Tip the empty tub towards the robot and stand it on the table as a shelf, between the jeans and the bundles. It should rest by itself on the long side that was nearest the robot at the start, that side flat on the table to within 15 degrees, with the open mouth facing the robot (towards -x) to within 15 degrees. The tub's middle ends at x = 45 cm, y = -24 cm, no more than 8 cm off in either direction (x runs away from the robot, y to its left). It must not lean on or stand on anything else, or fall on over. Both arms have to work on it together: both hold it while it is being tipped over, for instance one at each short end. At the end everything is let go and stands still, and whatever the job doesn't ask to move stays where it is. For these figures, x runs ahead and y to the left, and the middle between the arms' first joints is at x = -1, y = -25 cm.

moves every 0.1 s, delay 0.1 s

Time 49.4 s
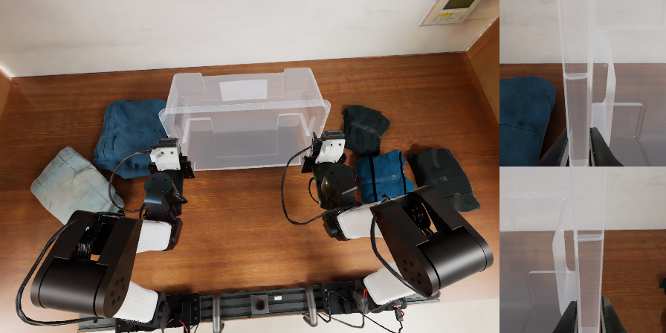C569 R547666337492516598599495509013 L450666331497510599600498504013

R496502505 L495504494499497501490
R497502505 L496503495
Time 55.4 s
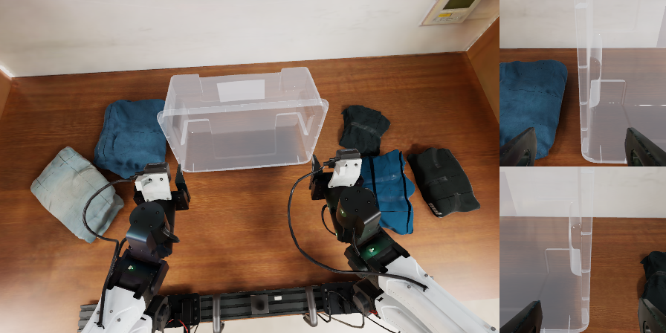C569 R548652315491528596599494511060 L451652307494522597600498507059

hold
hold
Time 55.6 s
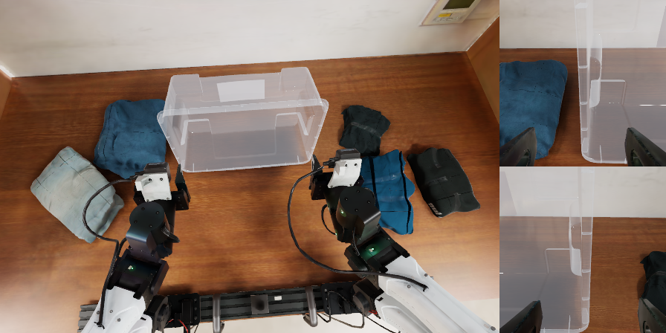C569 R548652315491528596599494511060 L451652307494522597600498507059

hold
hold
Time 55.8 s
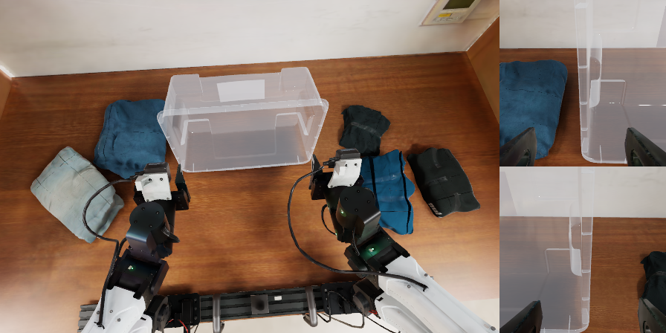C569 R548652315491528596599494511060 L451652307494522597600498507059

hold
hold
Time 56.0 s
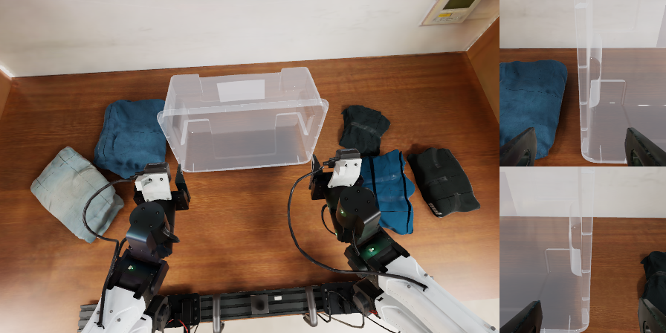C569 R548652315491528596599494511060 L451652307494522597600498507059

hold
hold
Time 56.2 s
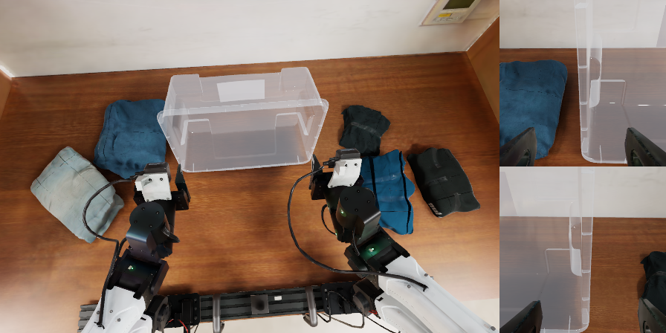C569 R548652315491528596599494511060 L451652307494522597600498507059

hold
hold
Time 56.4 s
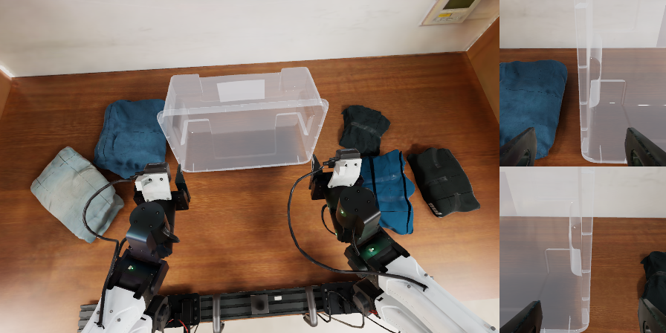C569 R548652315491528596599494511060 L451652307494522597600498507059

done
